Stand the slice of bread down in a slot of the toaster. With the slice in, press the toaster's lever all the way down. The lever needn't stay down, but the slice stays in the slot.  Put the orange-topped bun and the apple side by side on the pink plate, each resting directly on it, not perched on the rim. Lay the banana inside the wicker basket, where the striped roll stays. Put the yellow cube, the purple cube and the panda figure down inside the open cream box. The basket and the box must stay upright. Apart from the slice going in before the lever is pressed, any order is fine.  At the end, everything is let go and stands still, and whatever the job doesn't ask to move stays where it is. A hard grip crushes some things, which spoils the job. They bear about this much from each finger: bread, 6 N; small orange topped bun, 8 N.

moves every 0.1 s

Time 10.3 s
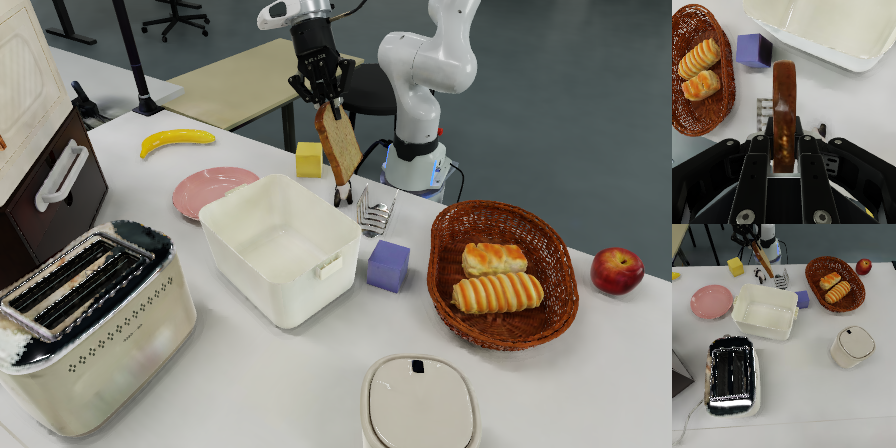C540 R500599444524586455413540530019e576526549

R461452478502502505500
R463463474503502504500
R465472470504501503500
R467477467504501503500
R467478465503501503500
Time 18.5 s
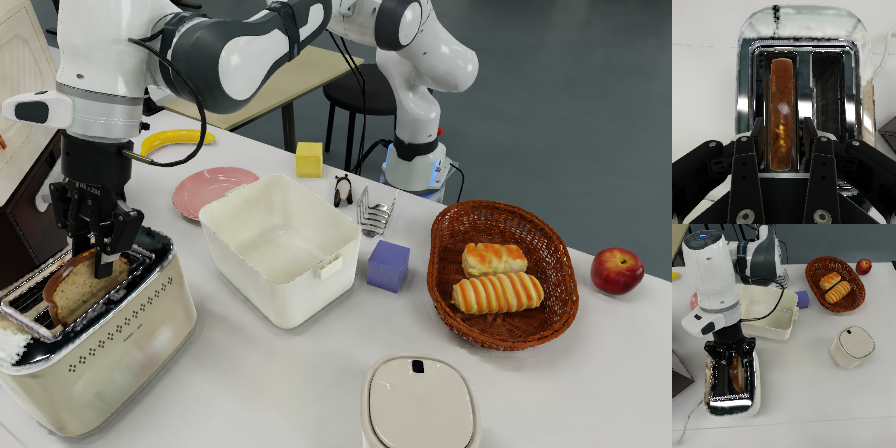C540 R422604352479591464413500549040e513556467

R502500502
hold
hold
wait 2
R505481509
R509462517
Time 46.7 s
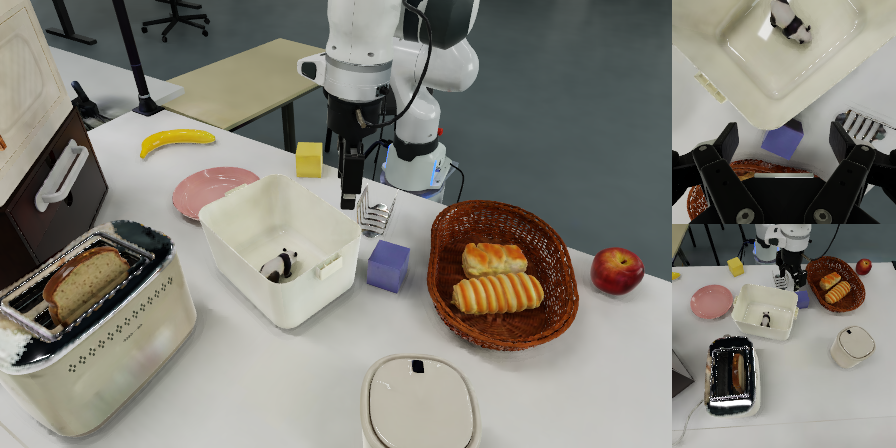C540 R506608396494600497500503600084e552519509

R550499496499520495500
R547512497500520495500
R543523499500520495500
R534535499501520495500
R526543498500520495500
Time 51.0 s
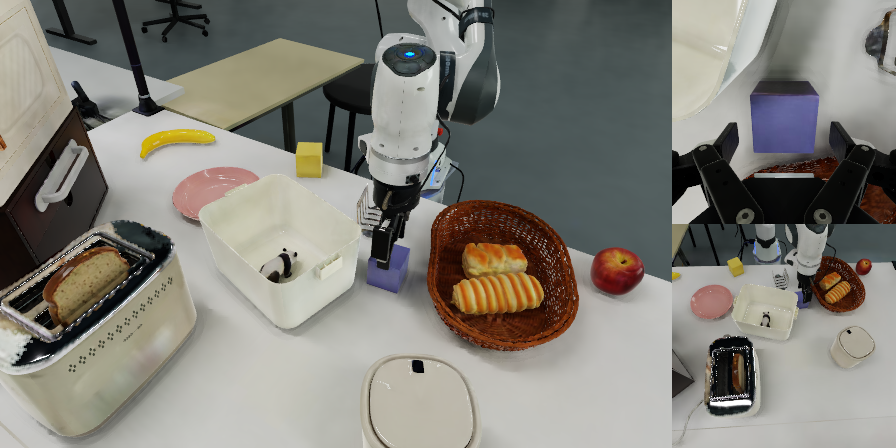C540 R525640395501600500541500591084e549521500

R500516500
R499514501
R499514501
R499513501
R499512501
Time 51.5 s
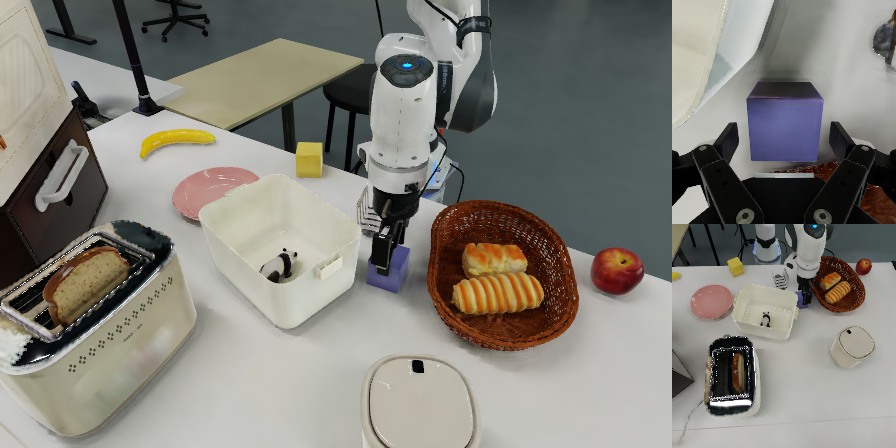C540 R526644395502600500541499591084e548522498

R498511501
R498510501
R498509501
R498509501
R498508502500500502460
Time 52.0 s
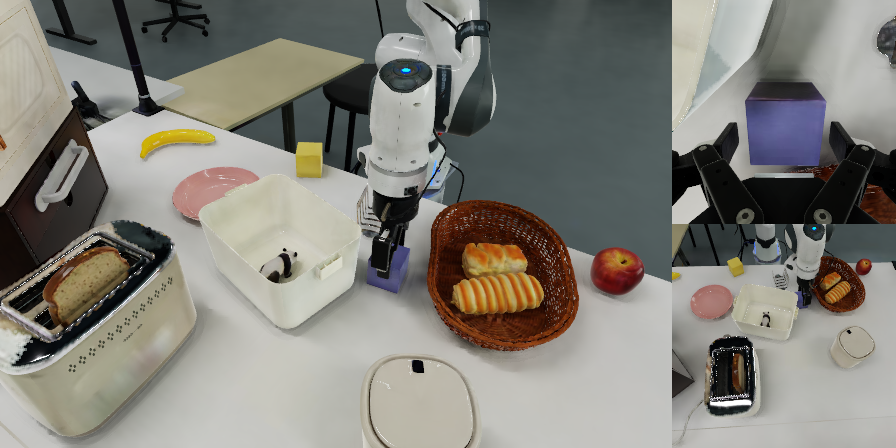C540 R526645395503600499541499591084e548522498

R498508502500500502460
R498507502500500503460
R498507502500500503460
R498507502500500503460
R498507502500499502460
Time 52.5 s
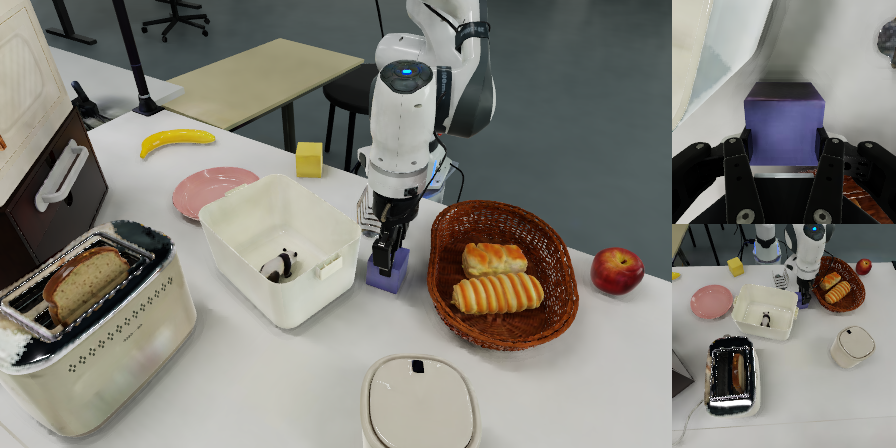C540 R526646395502600499541500591054e548522498

R498506502500499502460
R499505502
R499505502
R499505502
R499505502
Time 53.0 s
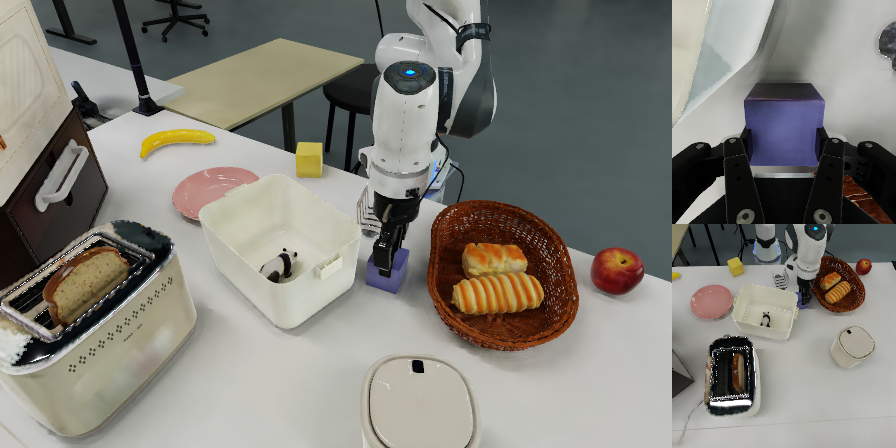C540 R525646395501600499541500591054e548522498

R499505502
R499505502
R499505502
R499505502
R499505502
R500505502
R500501502
R500497502
R500483502
R500469502
R500448502
R500430503
R502417504
R504412505
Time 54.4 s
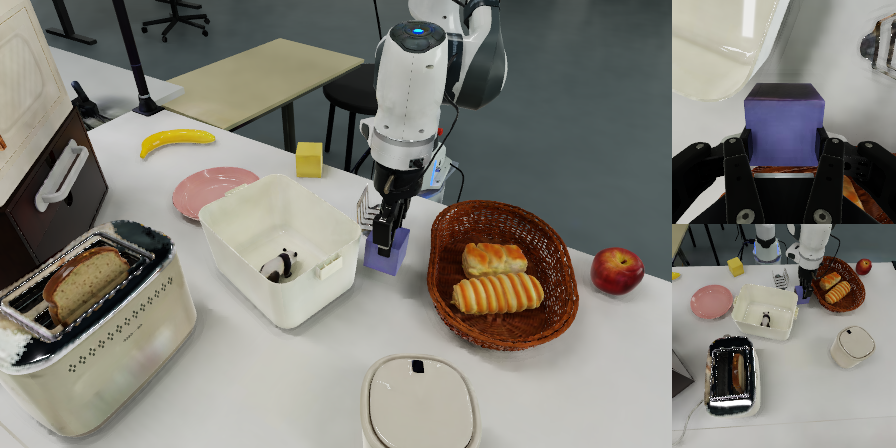C540 R524629394498600499542502591054e551520503

R505412505501500497490
R505415505501501496490
R499418503501504496490
R493421500501508496490
R482438496501509495490
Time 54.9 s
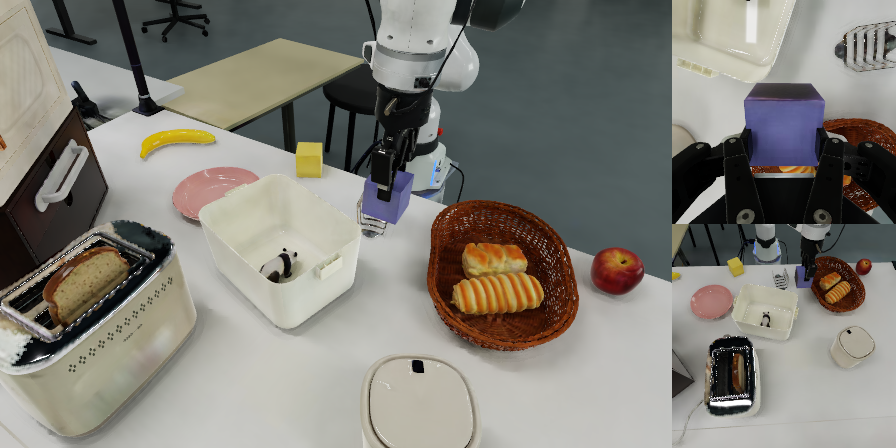C540 R521601394496600499547503588054e555519510

R473455493501510495490
R465478491501509495490
R462494488502509495490
R461507486502509495490
R461513485502509496490
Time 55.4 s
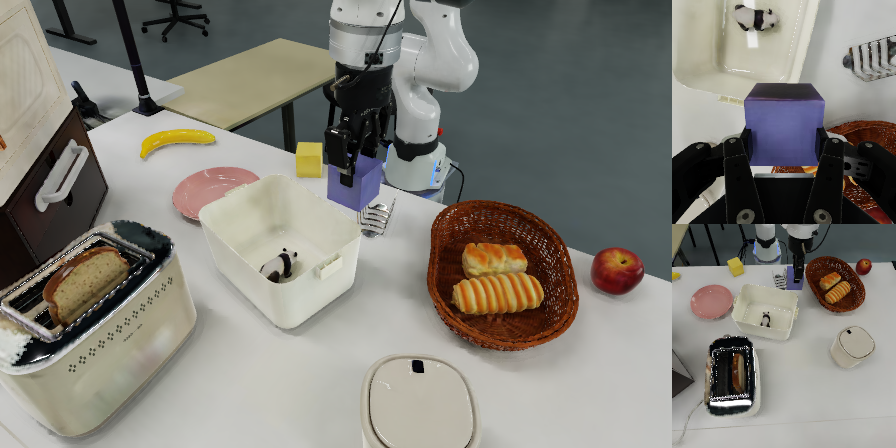C540 R507596392498600498558502582054e550520505

R462516484502509497490
R463517483501509498490
R466521483500509498490
R469524484499508498490
R474529486499508499490
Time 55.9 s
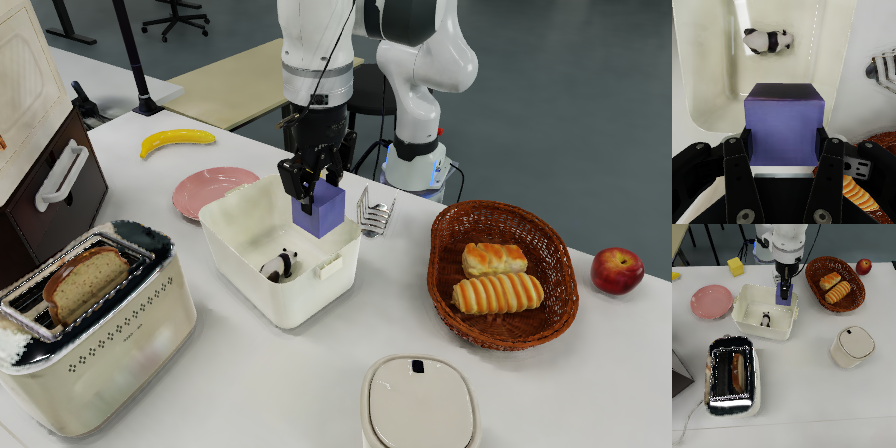C540 R494607388500600500567500574054e543523497

R479533488499509499490
R487536490500507499490
R494539494500506499490
R498541496500504499490
R500542498
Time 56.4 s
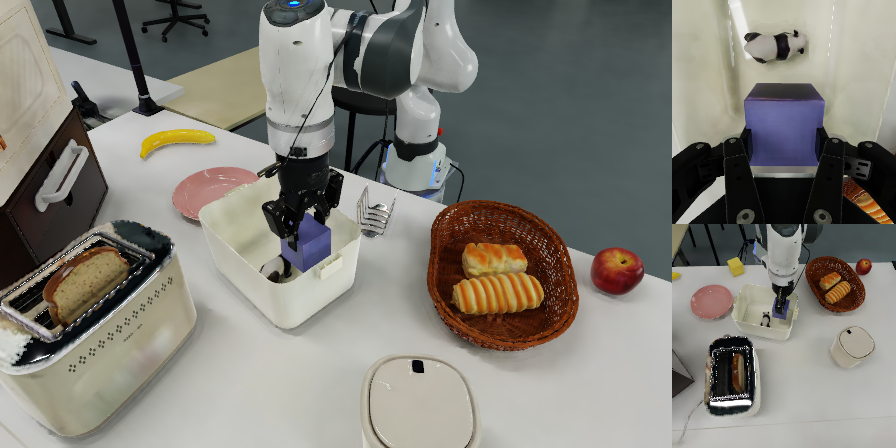C540 R489624386500600500573500568054e537526492

R500540499
R500535500
R500525500
R500519499
R500514499
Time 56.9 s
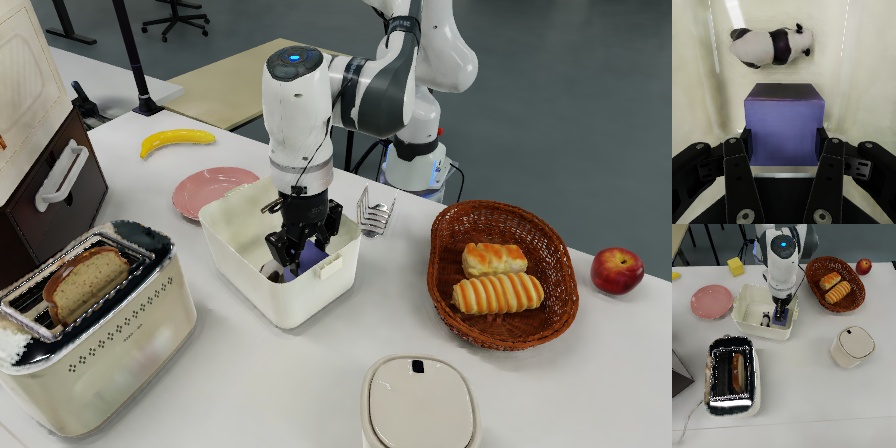C540 R489638386501600500574499568054e535528488

R501510499
R501509499
R501507498
R500505498
R500504498
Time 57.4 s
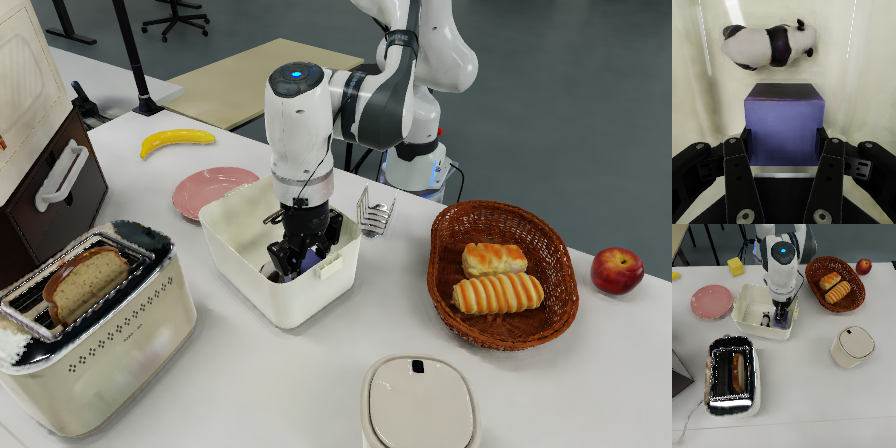C540 R489643386501600500574499568054e534529487

R500504498
R500503498
R500502498
R500501498
R500501498
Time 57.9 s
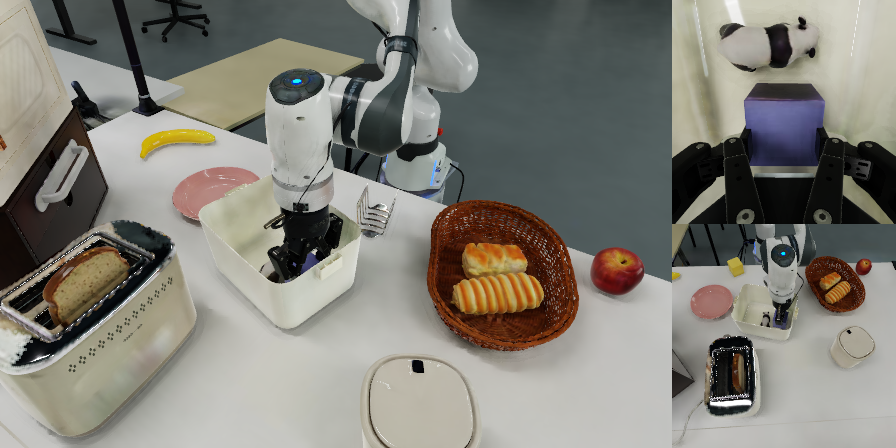C540 R489645386501600500574499568054e533530486

hold
R500501498
R500501498499500501515
R500501498499500501515
R500501499500500500515
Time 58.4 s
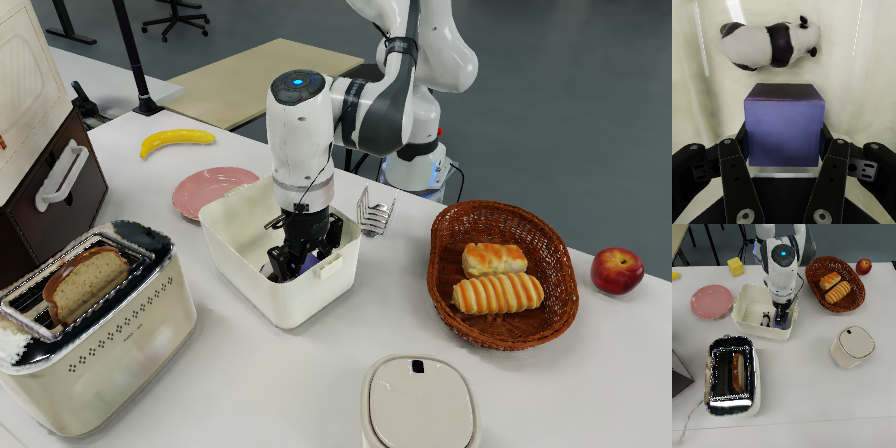C540 R489646386500600500574500568064e533530486

R500500499500500500509
R500498499
R500497498
R500497499
R500496499
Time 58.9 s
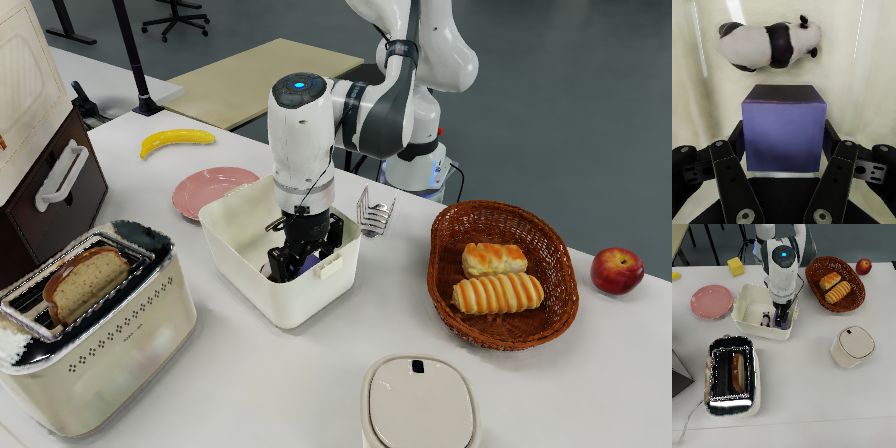C540 R489646386500600500574500568069e534530486

R500496499
R500496499
R501497500
R501498500
R501499501
R502499501
R502499501
R502499501
